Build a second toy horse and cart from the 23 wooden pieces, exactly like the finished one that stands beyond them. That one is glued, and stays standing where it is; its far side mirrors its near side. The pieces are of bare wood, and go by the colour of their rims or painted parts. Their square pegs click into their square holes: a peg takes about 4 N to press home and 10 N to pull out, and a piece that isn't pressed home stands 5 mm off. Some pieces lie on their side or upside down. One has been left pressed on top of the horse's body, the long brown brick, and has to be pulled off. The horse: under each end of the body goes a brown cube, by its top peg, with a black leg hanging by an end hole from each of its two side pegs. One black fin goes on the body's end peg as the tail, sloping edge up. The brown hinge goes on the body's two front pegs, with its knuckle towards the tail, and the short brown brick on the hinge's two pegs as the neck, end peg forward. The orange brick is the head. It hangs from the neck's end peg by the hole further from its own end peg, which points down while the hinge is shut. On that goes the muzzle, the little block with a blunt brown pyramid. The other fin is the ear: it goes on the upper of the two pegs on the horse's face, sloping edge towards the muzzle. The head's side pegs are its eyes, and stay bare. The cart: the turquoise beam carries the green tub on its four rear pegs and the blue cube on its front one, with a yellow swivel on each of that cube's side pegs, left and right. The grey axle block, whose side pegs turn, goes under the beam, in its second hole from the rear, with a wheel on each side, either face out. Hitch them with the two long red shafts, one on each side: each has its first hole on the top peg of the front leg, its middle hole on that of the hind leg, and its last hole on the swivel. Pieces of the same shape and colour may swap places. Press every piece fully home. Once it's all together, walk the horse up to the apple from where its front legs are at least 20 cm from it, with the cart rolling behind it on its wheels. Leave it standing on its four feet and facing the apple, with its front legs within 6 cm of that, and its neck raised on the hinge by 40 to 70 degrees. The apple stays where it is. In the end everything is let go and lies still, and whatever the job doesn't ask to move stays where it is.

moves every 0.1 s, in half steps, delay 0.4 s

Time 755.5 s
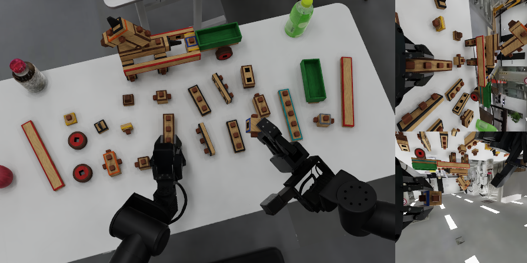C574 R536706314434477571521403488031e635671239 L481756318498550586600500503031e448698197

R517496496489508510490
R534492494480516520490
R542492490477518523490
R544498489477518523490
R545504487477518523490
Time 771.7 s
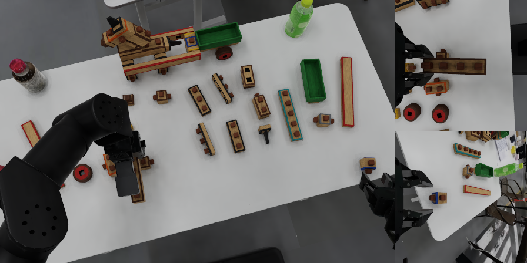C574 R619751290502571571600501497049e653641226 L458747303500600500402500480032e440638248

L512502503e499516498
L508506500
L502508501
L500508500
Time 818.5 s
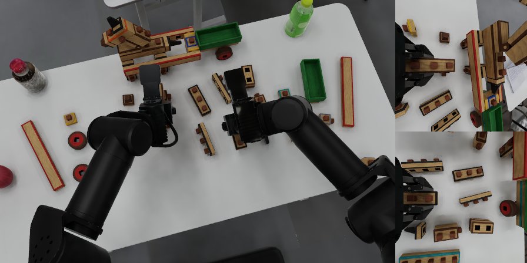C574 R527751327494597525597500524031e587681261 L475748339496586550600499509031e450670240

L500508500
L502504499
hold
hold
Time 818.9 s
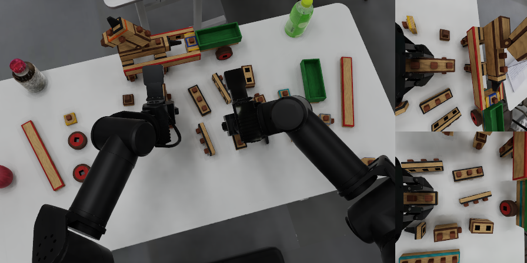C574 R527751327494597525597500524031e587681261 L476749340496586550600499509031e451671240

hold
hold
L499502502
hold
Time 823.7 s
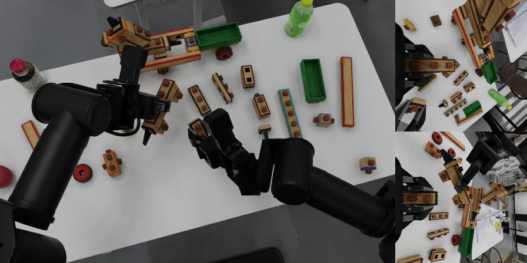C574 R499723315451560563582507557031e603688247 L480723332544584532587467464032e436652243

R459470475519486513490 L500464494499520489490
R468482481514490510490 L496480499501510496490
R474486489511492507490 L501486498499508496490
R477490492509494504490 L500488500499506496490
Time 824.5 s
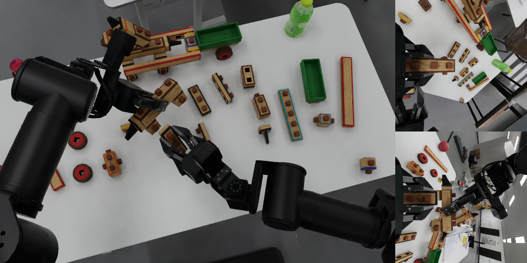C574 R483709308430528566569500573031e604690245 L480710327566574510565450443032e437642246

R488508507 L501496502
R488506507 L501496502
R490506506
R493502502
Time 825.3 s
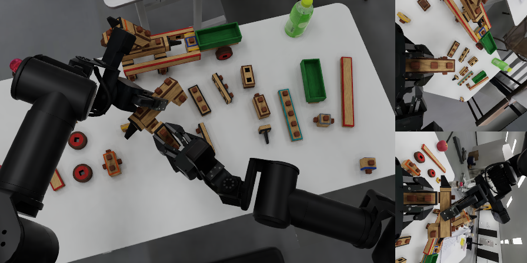C574 R480710310429527565568499574031e600691245 L480709328567574509564449442032e437641247

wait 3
R499502502
R497504505
R497506505
R497504503
R498502501
R497502503
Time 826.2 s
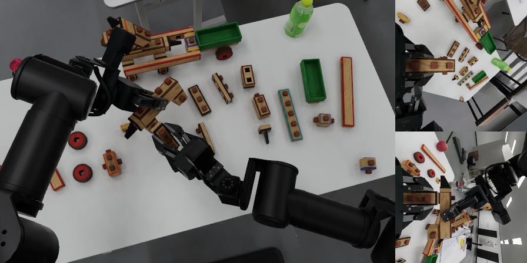C574 R479710310429526565568500574031e599691245 L480709328567574510564450442032e437641247

R497502503
R497502503
R493506504
R490510508
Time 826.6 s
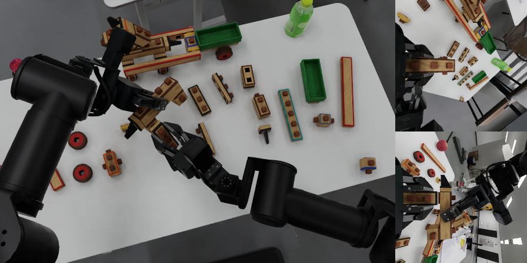C574 R478711310429526565568500574031e598691245 L480709328567574510564450442032e437641247

R489512510
R489512510
R492512508502496501490
R494512507504492501490 L505500497
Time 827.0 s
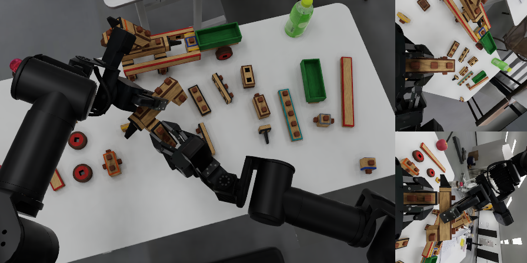C574 R477712311429526565568499574031e597691245 L479709328567574510564450442032e437641247

R499510504496498499490 L511498497
R501508502490504499490 L514498495
R502508501497506497490 L514498495
R504508501505506495490 L516496496
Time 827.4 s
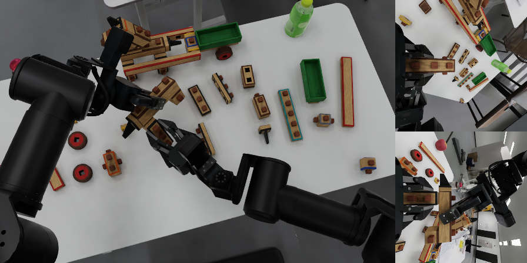C574 R475713313427524564566499575031e595692246 L478709328566575511565451442032e437641247

R514498495503504495490 L516498494
R522488487497500497490 L514498493
R517492490 L509500496
R505496495
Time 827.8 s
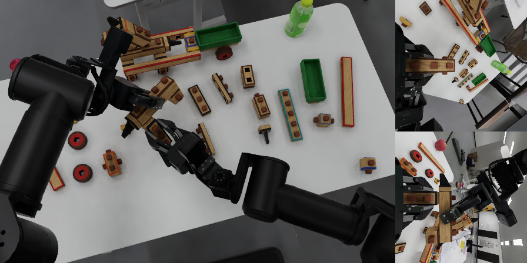C574 R474713313428525565567500574031e595692246 L478709329566575511565451442031e437641247

L491504502
L491504502
L493504502
L493504502
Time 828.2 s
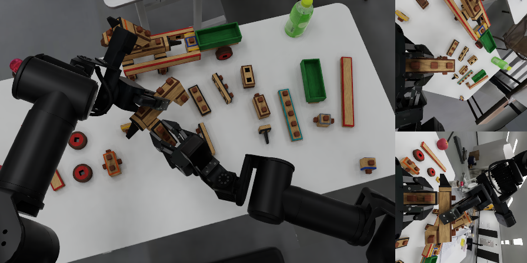C574 R477712312429527565568499574031e597691246 L481708328568573509563449441032e438641247

L493502502
L493502502
L493502502
L493502502
L493502502
L493502502
L493502502
R499500498500500500519 L498502501
R501500498500500500519 L500500500500500500490
R517494484500500500516
R534494474501500498505 L504498499
R552500468493504494500 L503498488503504495490
R562506467486508490500 L502498476507508489490
R562514475481510485500 L493500455513516483490
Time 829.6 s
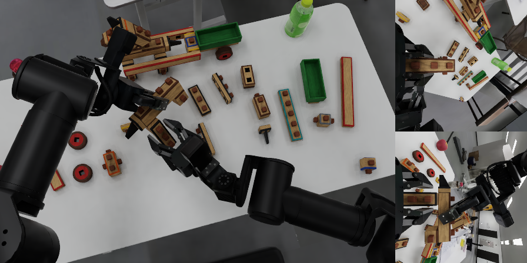C574 R478711310429526565567500574048e599691245 L480709328567573509564449442031e437642246

R560524483476512481500 L491500440518520478490
R559524488474514481500 L489502431521522476490
R558524490474514481500 L491502430521522474490
R553526495476514481500 L491502430519522474490
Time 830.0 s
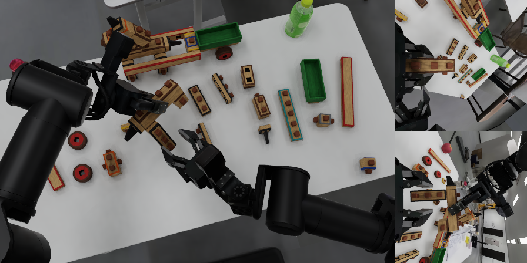C574 R489712303434537565570502571049e607690242 L480708324573568509556449435031e430644241

R549530500476514481500e487510493 L489504429519522476490
R538536506474514481500e474512497 L490502433519522476490
R532544512473516483500 L492502434519522476490
R523548523473516483500 L496502462510512486490
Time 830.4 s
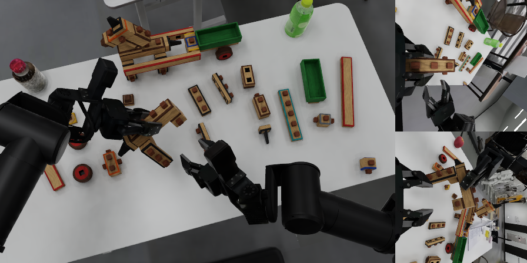C574 R500718300446559561577505563049e608689242 L477708311585553507536453419031e418649229

R520552528474516481500 L500504485
R509556535474514481500 L504496499
R504562538474514481500 L504496499
R502558542478514482500 L504496499
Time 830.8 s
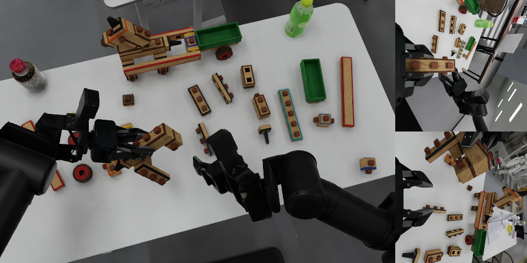C574 R507727300461576552584506554049e603691243 L475709299592540501519459411031e413654220

R497550534481510485500 L504496499
R497540528483508487500 L502496499
R499522518489506493500
R500516516493504494500
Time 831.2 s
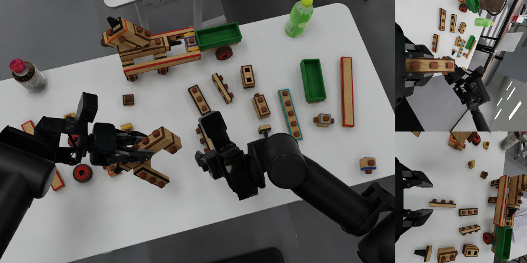C574 R508738305475588541589504546049e593691247 L475709299592540501519459411032e413654220

R500522515491504494500e489480528
R500522515491504494500e488478530
R508516517496504493500
R505514514495504495500
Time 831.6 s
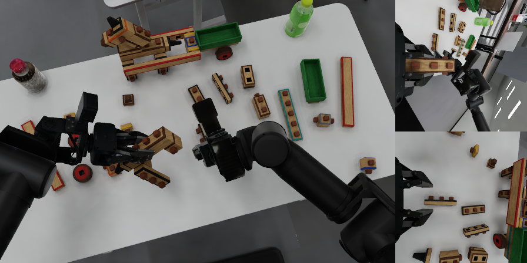C574 R508745310483593532591503541049e585688253 L475708299592540501518459410032e413654220

R499514510495504497500
R499512510495502497500
R502512509495502495500e492480523
R502510509497502495500e496480522
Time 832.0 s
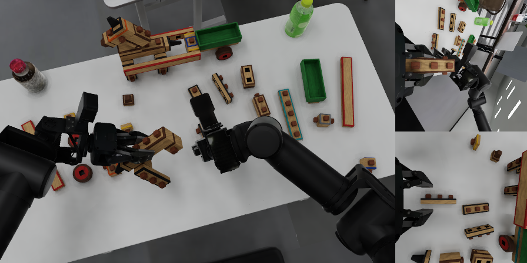C574 R508749312487595527593501538049e582685257 L475708299592539500518459410032e413654220

R508504510
R507502506
R505502503
R505500503
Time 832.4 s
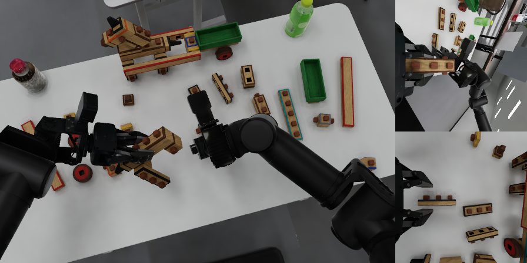C574 R507751313490597524593501537049e580683259 L475708299592539500518459410032e413654220

R505500505
R505500505
R503500503
hold
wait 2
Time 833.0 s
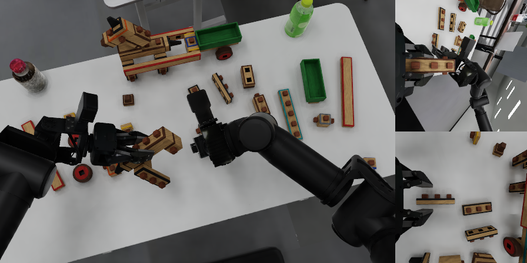C574 R507751313490597524593500536049e579682260 L475708299592539500518459410032e413654220

hold
R501516504
R500528506
R497530505
R493522504
R495516503
R495514503
R495514503e499488512
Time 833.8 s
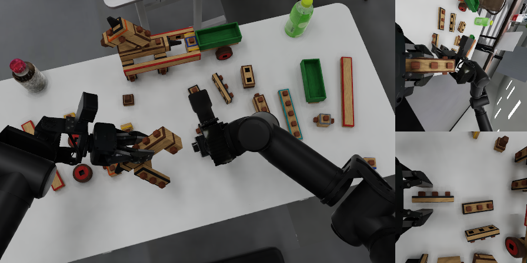C574 R508756315491597524593500536049e578682261 L475708299592539500518459410032e413654220

R494512500e499488512
R500512506
R499510504
R498504501500500500460
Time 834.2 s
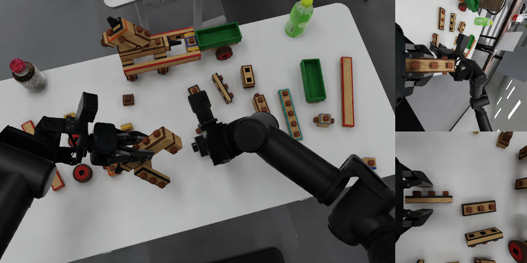C574 R507759315490597524593501536049e577681261 L475708299592539500518459410032e413654220

R496500499499500502460
R496500499499500502463
R496500499500500500474
R496500499500500500474
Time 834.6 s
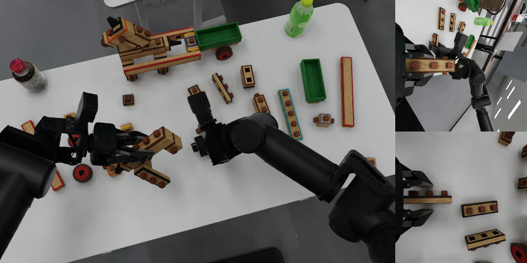C574 R507761316491597524593500536043e577680262 L475708299592539500518459410032e413654220

R498500499500500500474
hold
hold
hold
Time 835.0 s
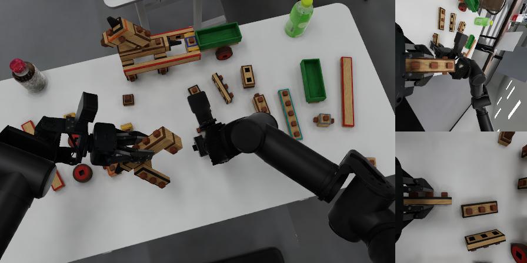C574 R507761316491597524593500536027e577680262 L475708299592539500518459410032e413654220

hold
R498476499
R498452499
R498442491505500512490
R503446482509500521490
R510468468509500527490
R510480461510502532490
R510484455510500534490
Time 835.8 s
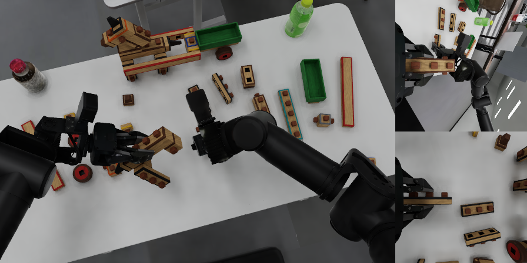C574 R506755316490596525593501536027e579680262 L475708299592539500518459410032e413654220

R509482451510496534490
R509476449509488529490
R506472446508482527490
R503466449509476523490
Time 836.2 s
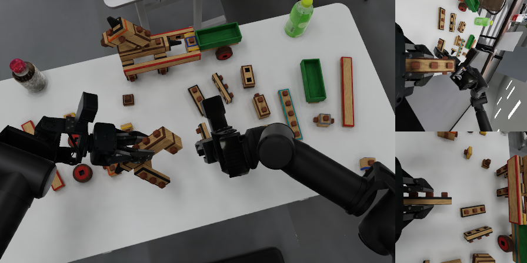C574 R506746309467588533591521537027e597685254 L475708299592539500518459410032e413654220

R503466449507472520490
R500466451508470517490
R500468452507468512490
R498466452506466510490
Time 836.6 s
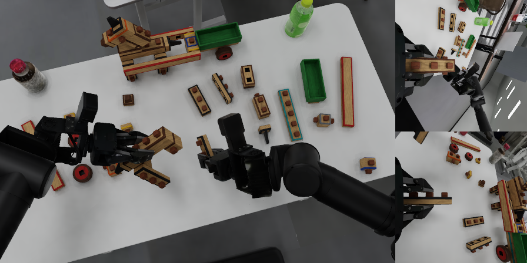C574 R506740299445576533579536549027e611685247 L475708299592539500518459410032e413654220

R498464458508466510490
R496462462508466510490
R497464462506466510490
R494462467508466510490
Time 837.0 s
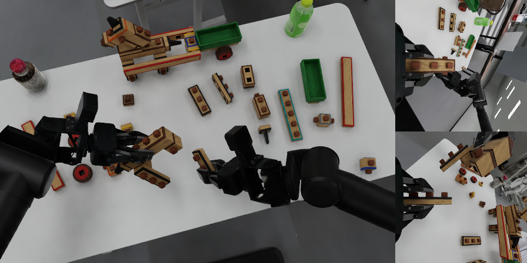C574 R505732289430568521561541568027e619681246 L475708299592539500518459410032e413654220

R493464469508468510490
R490464475507468514490
R491466479506468516490
R487466493506470518490
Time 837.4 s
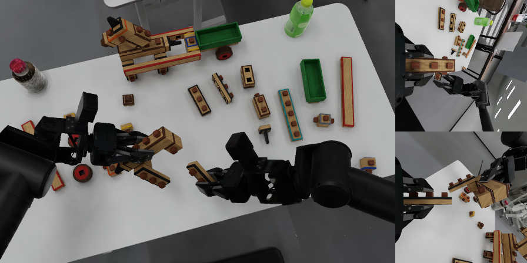C574 R503725281421561505538542582027e623676248 L475708299592539500518459410032e413654220

R485468502503472519490
R478470519503476521490
R474470530500476525490
R474478535498480522490
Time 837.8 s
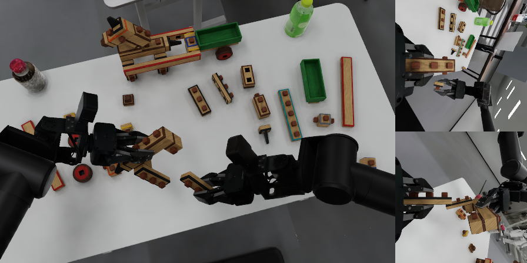C574 R501718276415552490515542590027e624673251 L475708299592539500518459410032e413654220

R479486534500488516490
R483490527501492513490
R489490520499492510490
R492498516498496506490
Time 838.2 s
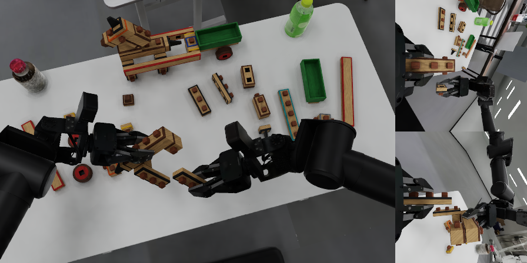C574 R496711280411535471488542590027e619674255 L475708299592539500518459410032e413654220

R494504517e485510500
R496506514
R496506514
R498506514
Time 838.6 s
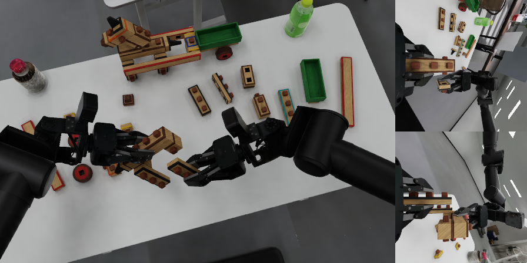C574 R494709284410529467480541589027e614675257 L475708299592539500518459410032e413654220

R496502514
R498500508
hold
hold
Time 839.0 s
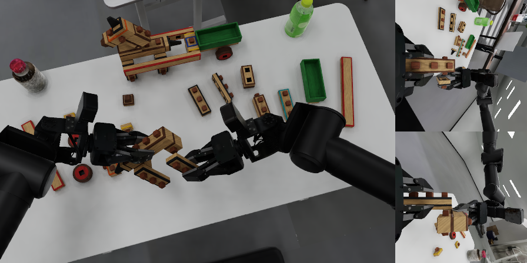C574 R493711286410529466480541589027e611676257 L475708299592539500518459410032e413654220

hold
hold
R500500500500498500490
R499502504
